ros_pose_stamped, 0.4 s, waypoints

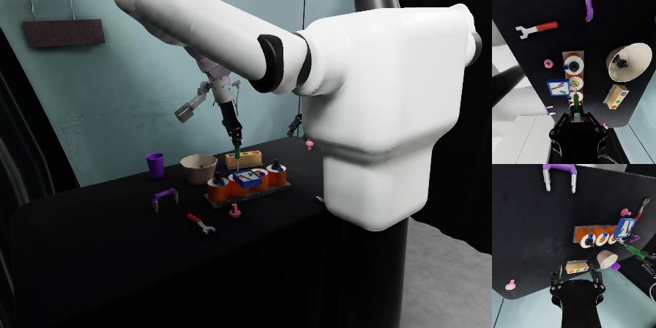R 434 -175 168, 27 34 -90, -12 94 33, 71. L 431 68 188, 0 -26 -97, 100 -5 1, 15. Camera -438 532 525, 80 -46 -39, -50 -87 -1
right_pose: {position: {x: 0.4341, y: -0.1746, z: 0.1678}, orientation: {x: -0.034, y: 0.974, z: 0.172, w: 0.147}}
right_gripper: {position: 0.0710}
left_pose: {position: {x: 0.4311, y: 0.0685, z: 0.1883}, orientation: {x: 0.719, y: 0.683, z: -0.090, w: 0.093}}
left_gripper: {position: 0.0148}

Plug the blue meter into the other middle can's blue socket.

right_pose: {position: {x: 0.4342, y: -0.1744, z: 0.1679}, orientation: {x: -0.033, y: 0.973, z: 0.173, w: 0.146}}
right_gripper: {position: 0.0724}
left_pose: {position: {x: 0.4297, y: 0.0668, z: 0.1804}, orientation: {x: 0.717, y: 0.684, z: -0.093, w: 0.094}}
left_gripper: {position: 0.0000}
